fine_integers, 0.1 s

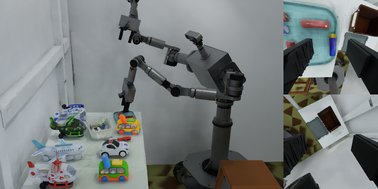R 416 -404 373, 31 3 -95, 65 -73 19, 72. L 565 65 50, 14 -22 -96, -11 -97 21, 57. Camera 1057 1743 766, -32 -88 -34, -94 34 0
41621,-40438,37257,28086,11094,4597,7189,56493,6463,5033,29093,-1403,2258,5706

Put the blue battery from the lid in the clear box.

41620,-40436,37260,28090,11080,4571,7188,56014,6326,4585,28274,-1155,1162,5619
